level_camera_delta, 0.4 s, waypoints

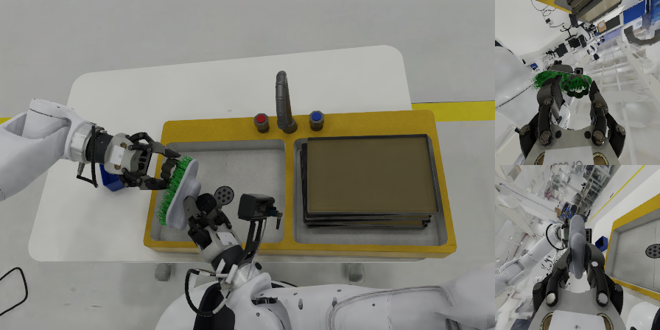R -202 600 222, -53 -5 85, 37 88 29, 23. L -251 597 285, 92 24 -31, 39 -42 82, 48. Camera 867, -16 89 42, 99 17 0

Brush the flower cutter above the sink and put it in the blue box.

R487510481500499500477 L501499500500500500493
